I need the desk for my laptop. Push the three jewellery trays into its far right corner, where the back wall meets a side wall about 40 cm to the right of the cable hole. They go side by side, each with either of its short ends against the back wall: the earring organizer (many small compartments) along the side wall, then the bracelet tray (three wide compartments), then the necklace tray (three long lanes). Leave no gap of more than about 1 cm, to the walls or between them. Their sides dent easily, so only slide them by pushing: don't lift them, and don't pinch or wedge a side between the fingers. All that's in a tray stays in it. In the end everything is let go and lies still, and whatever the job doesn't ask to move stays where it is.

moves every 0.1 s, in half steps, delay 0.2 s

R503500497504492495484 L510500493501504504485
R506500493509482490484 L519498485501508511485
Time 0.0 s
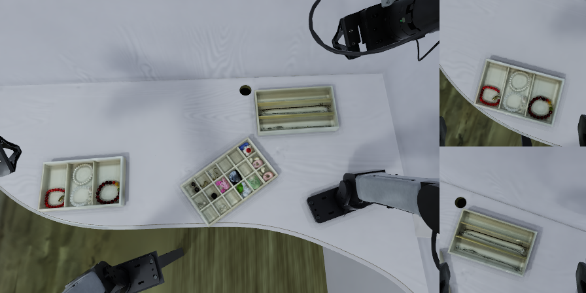C574 R556611335482587546593500536098 L390612275483589543594502534098

R512518493508472481492 L542518479494518513491
R519532493507464477500 L554530478491526516500
R516526494506472481500 L539524486494520513500
R517532499504470480500 L536530490492520512500
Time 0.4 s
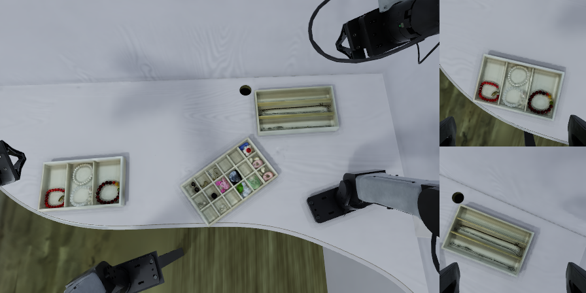C574 R557614334483587545589494546083 L396615272483590540596506527083

R517536499504468480500 L540534491492522512500
R518536497501470482500 L545536490493522510500
R519540499499468481500 L550536487493524508500
R518544501499466481500 L551538488493526508500
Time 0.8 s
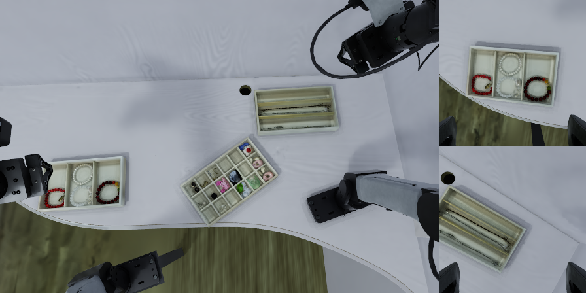C574 R560622334485590542581487557083 L404622270486592536599510513083

R517544499497470482500 L546536491493524508500
R517548499495468482500 L549538489492524506500
R518552501495466482500 L551540490494524507500
R520552502492470483500 L548538491494520505500
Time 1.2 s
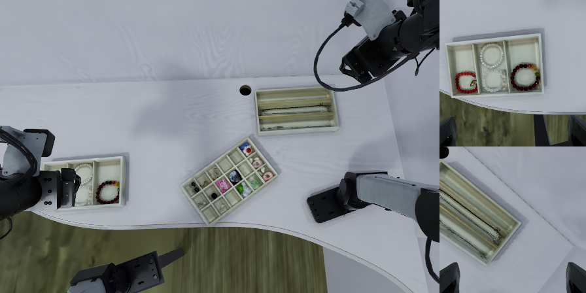C574 R563629334487592538570482569083 L413629268488594532599513498083

R521556500490468483500 L550540492493520504500
R521556500490468483500 L552542494493520502500
R520552497492468483500 L552544494493520502500
R520552495492468483500 L554548493491520502500
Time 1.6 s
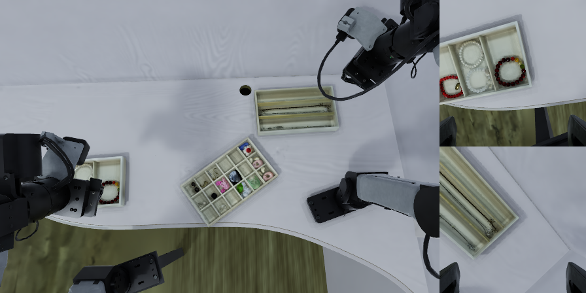C574 R566637334489594532558479579083 L423637266492596527597514481083

R520552495492466485500 L556548493491522502500
R520550495492468485500 L554546493492522500500
R521554494490468485500 L557550492492522500500
R521554494490466485500 L561550491492524500500
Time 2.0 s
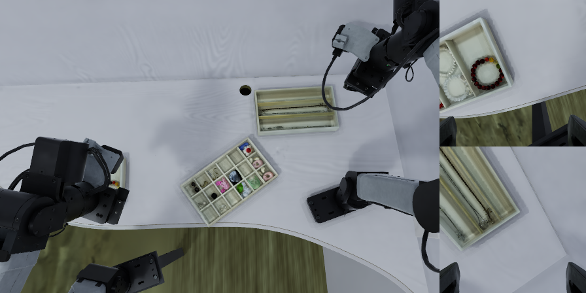C574 R569645334492596528544478587083 L432645264495598522593513464083

R519550493489468486500 L559546492492522498500
R521552494489466486500 L560546493492524498500
R521554492489464488500 L565548490493524496500
R520552489489468488500 L564546489493524496500
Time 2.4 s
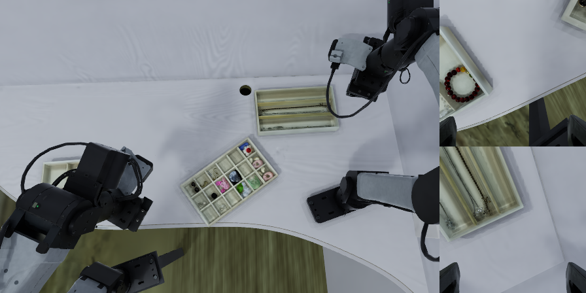C574 R571652335495597524529478593083 L441652262497598517586512450083

R520554489487466488500 L566548488492524493500
R520554489487464488500 L568550487490526491500
R520552489486468490500 L565546486490526491500
R521552485486468492500 L566548482490526493500
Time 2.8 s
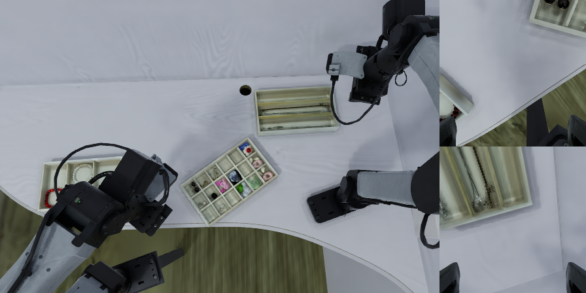C574 R574660334497598519513481597083 L451660260499599513577509436083

R519550485486470492500 L561544482490526493500
R517546484486472492500 L558542481490526493500
R511536484487480494500 L540532485492520493500
R509530484488484497500 L533526487493516496500
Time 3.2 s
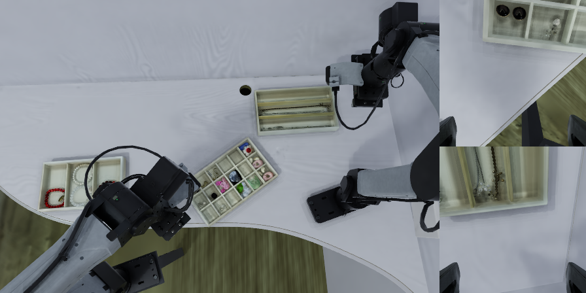C574 R577668334500599514498486599083 L461667258502600508567504426083

R509528484488488499500 L529524486495514496500
R509530482488490499500 L527524485492514498500
R508528481488492499500 L522522483492512498500
R504526478487496500500 L512522487494508500500
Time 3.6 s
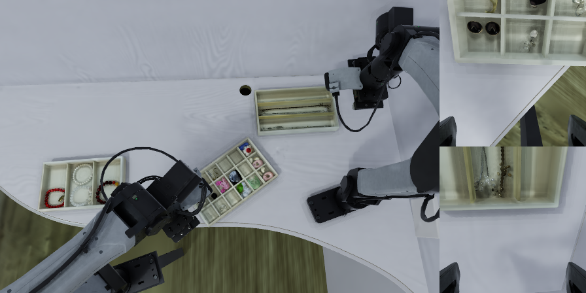C574 R579671334501599513492487599083 L465670257504600506562502421083

R500524477487498500500 L504522487494506500500
R500526477487500502500 L498522485493504502500
R499526475487502502500 L496522486493502502500
R498524477487502502500 L498520487493502502500
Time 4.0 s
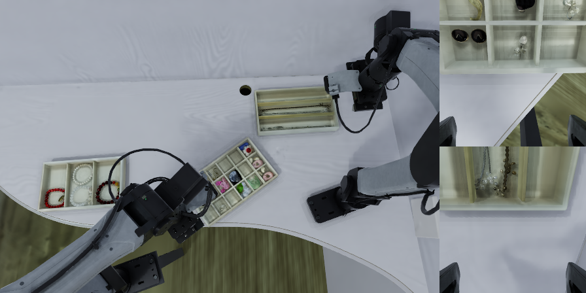C574 R579674334501599511490489599083 L466673257504600505560502420083

R498518477489502503500 L499516489493502502500
R498514479489502501500 L499510489494502500500
R498510479489502501500 L499506489
R498510479489502501500 L499506489
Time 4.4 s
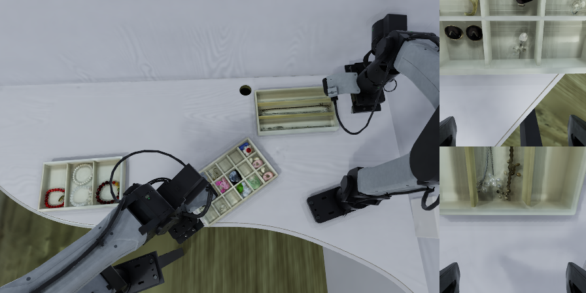C574 R579676334501599510490490599083 L466675256503600504560502420083

R498510477489502503500 L499506489
R498510477489502503500 L499504489
R498508479491502504500 L500502494
R499506481491502502500 L499502496
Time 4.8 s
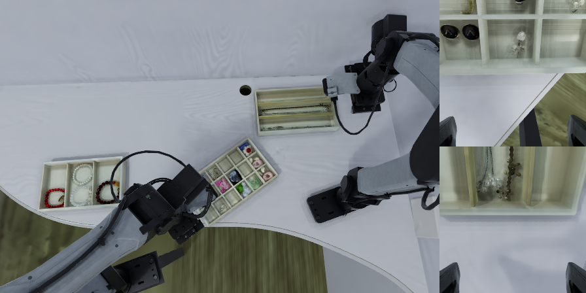C574 R579676333501600509491491599083 L466675256503600503560500420083

R498502487493500502500 L497502495
R498500491 L497502497
hold
hold
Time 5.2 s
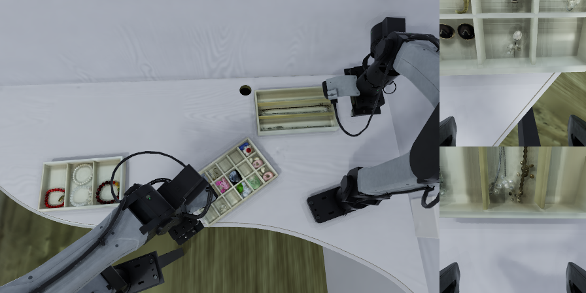C574 R579677331501600505491495599083 L466676255503600502559500419083

R499498504
R499498504
R499498504
R499498504
R499498504
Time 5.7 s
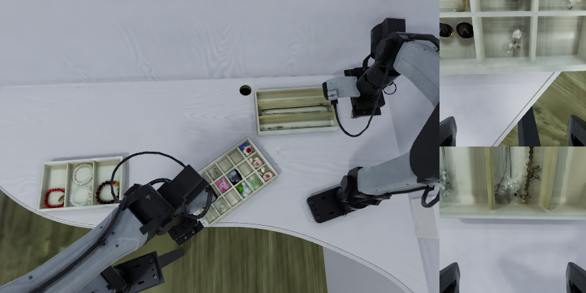C574 R579677331500600505491495600083 L466676255503600502559499419083

R499498504
R501498504
R501498504
R502514515507500498500
R503528524511500497500
R503544520509500498500
R500554506
R496542501502502499500
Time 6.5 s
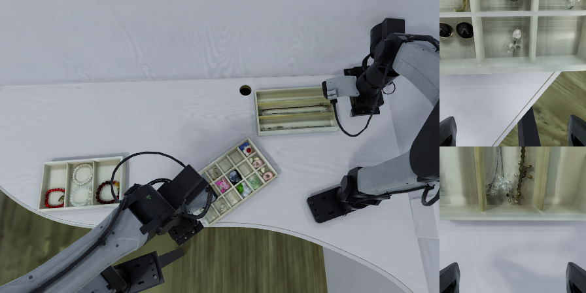C574 R579680332500600507491493599083 L466676255503600502559499419083

R490526499502504499500
R480508503504506499500
R471502500504506499500
R459500496504508499500
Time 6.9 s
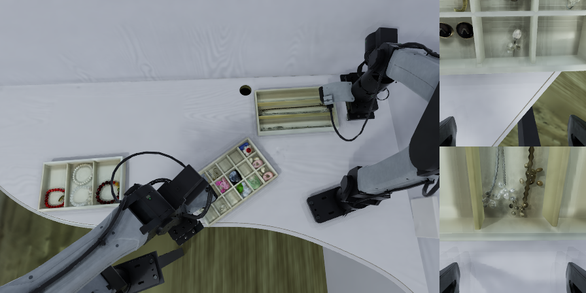C574 R578684332500600507492493599083 L466676255503600502559499419083

R453496497504510499500
R438498497504514499500
R427502493502516499500
R417506491501516498500
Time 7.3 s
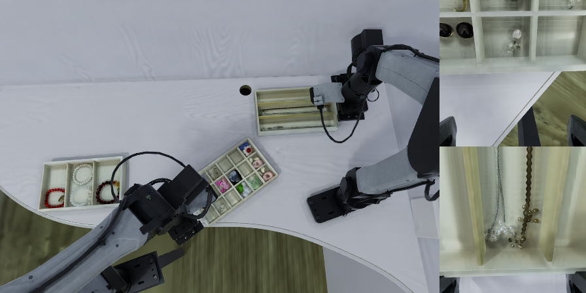C574 R571685332500600507493493599083 L466676255503600502559499419083

R416508488499516498500
R438510490499516498500
R437508494499514498500
R432502499501512498500
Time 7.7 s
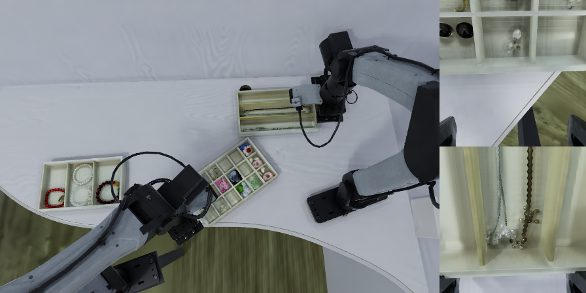C574 R556685329500600506494494600083 L466676255503600502559499419083

R436498504502508499500
R430498505502506499500
R429498502502506499500
R435498502502506499500
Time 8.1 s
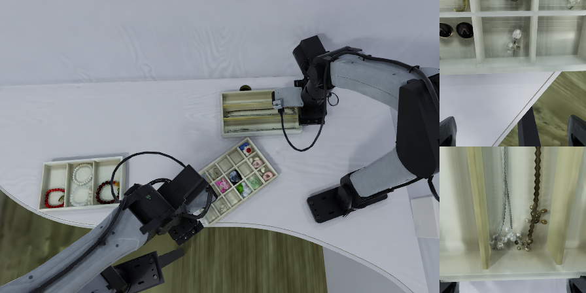C574 R546686329500600505495495600083 L466676255503600502559499419083

R431498501502504499500
R427498500
R435498502502504499500
R429498502502498499500
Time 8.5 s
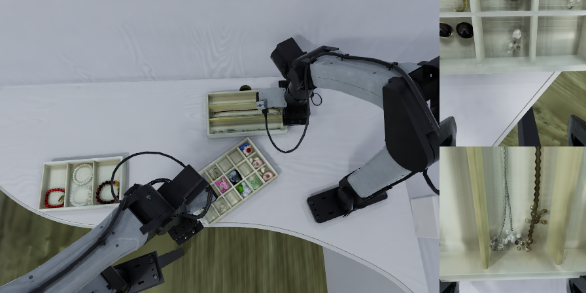C574 R535686328500600505493495600083 L466676255503600502559499419083

R428498504501494496500
R436500504501494496500
R429500507501490498500
R429500507501486498500
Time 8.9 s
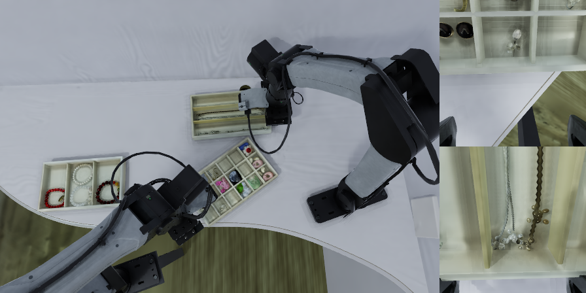C574 R522686329500600505488495599083 L466676255503600502559499419083

R438498507501488498500
R430500503502492499500
R428500498
R436500498
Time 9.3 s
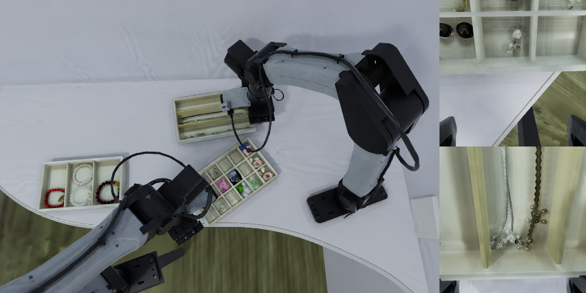C574 R512686330500600505481495598083 L466676255503600502559499419083

R434502485501514498500
R436500471499528498500
R444502471499530498500
R436502469499530498500
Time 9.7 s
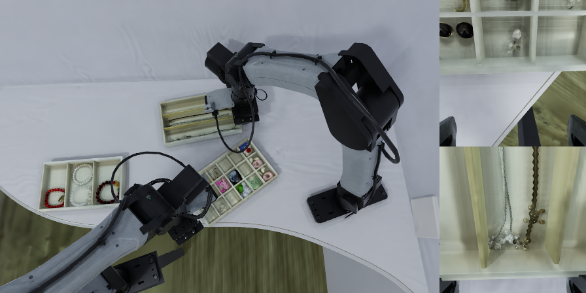C574 R501686328501600505483495598083 L466676255503600502559499419083

R434502468497530495500
R443502475497526497500
R435502473499526498500
R434502470497528495500
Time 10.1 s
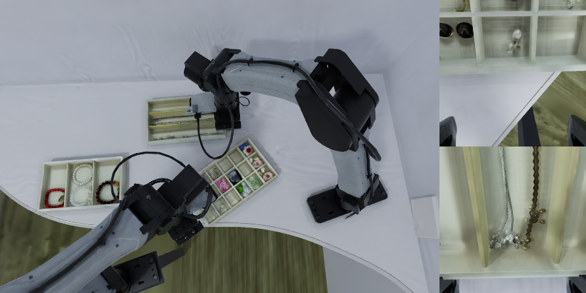C574 R490686324502600504494496600083 L466676255503600502559499419083

R442502477497524495500
R434504477499522498500
R434502477499522498500
R440502485499520498500
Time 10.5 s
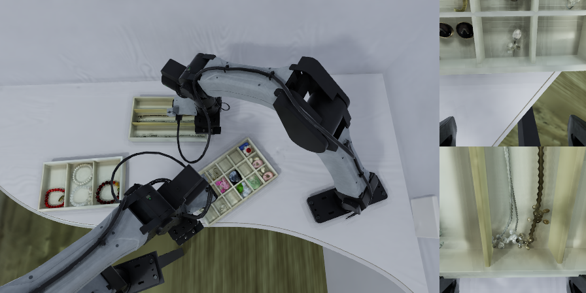C574 R480685321504600502503498600083 L466676255503600502559499419083

R439504486502514501500
R446506491502508501500
R457498498503504503500
R466492501504502507500
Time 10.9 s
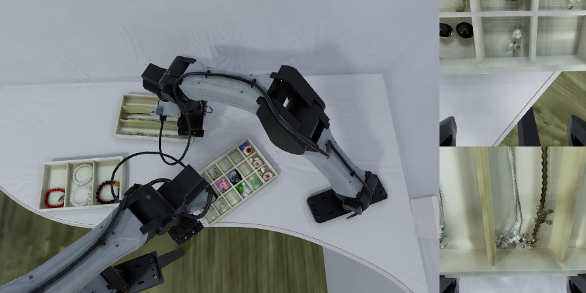C574 R470685320503600502509497600083 L466676255503600502559499419083

R497480495
R517468492501500502500
R519438491501502502500
R514404496504502507500
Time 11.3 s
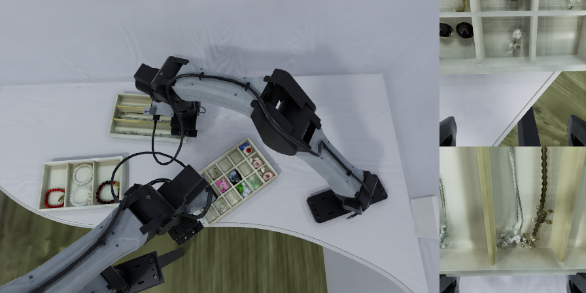C574 R468686319503600502509498600083 L466676255503600502559499419083

R528400512507512512515
R544412527508524515515
R568432537505530512508
R578452539504532507500
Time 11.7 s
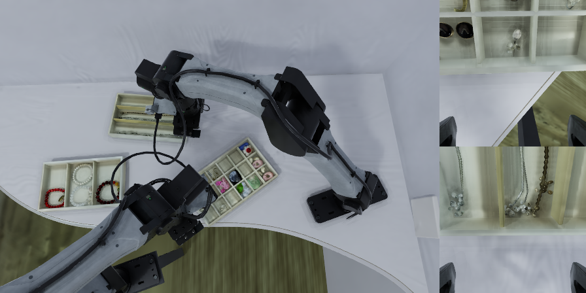C574 R473675319501600502512498599097 L466676255503600502559499419083

R575462534505530506500
R573462529505528506500
R571458529504528507500
R568458530506528508500
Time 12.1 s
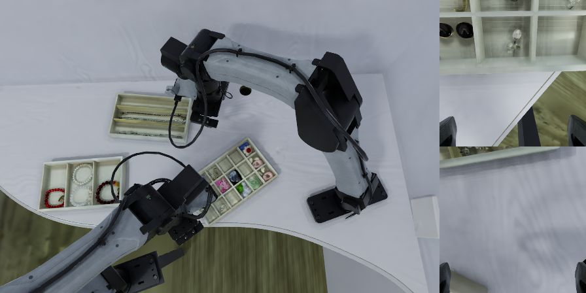C574 R487671324502600501527499596097 L466676255503600502559499419083

R545466524506520508500
R536470519507516506500
R533476516505514506500
R538476513503516503500
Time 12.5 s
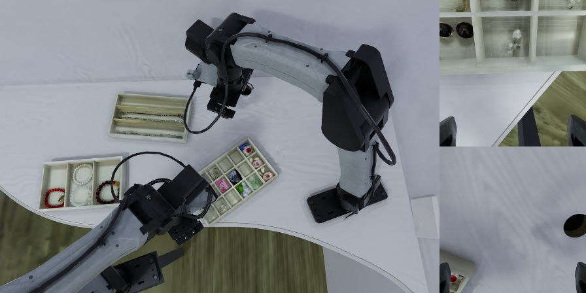C574 R497666329501600501539499592097 L466676255503600502559499419083

R537474515505516504500
R532474513505512504500
R524478505505510504500
R518486503503508503500
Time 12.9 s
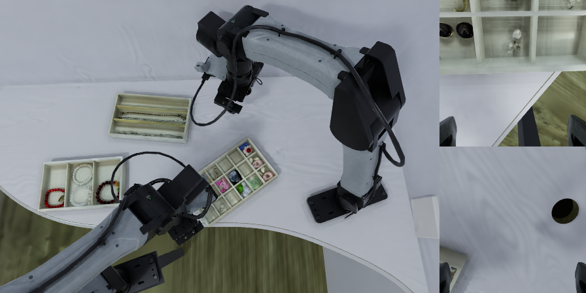C574 R502665331501600501544499590097 L466676255503600502559499419083

R518492503502508501500
R517494507502508501500
R519496508502508501500
R519498506501508498500
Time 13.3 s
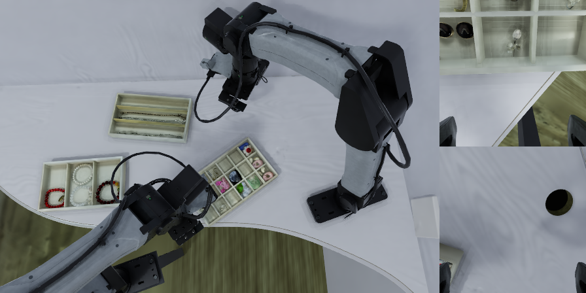C574 R505664332501600500547499589097 L466676255503600502559499419083

R514498502
R508494500
R504494499
R504494499
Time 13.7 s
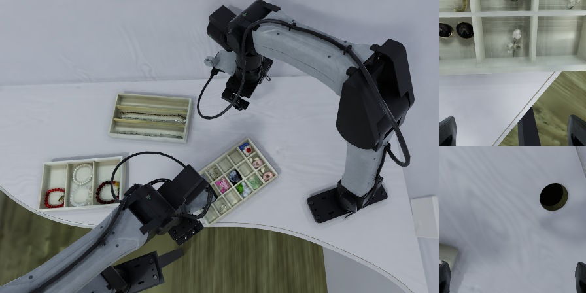C574 R506665332502600500548500588097 L466676255503600502559499419083

R504494499
R504494499
R504494501
R504494501
R501492502
R501494502
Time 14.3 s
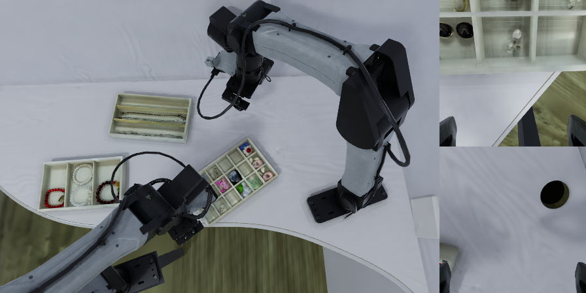C574 R507665332502600499549500587097 L466676255503600502559499419083

R501496502
hold
hold
hold
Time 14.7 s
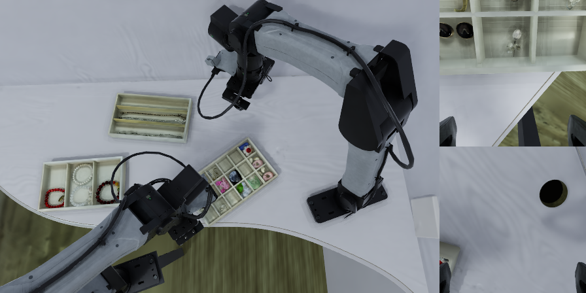C574 R507664332502600500550499587097 L466676255503600502559499419083

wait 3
L507516506504500499500
L513532514507500496500
L510546509
L502556501502500499500
L499546498499500502500
L502534499498500501500
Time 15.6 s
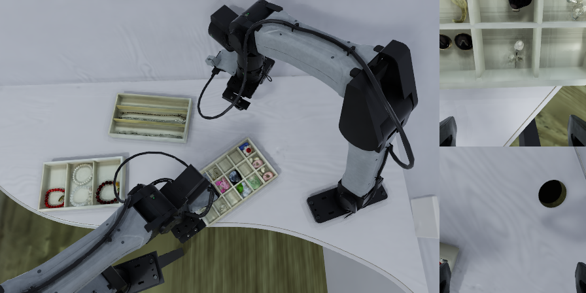C574 R507664332502600500550499587097 L467680256504600503559500419083

L511520505
L518514509499500502500
L530508517
L542502527
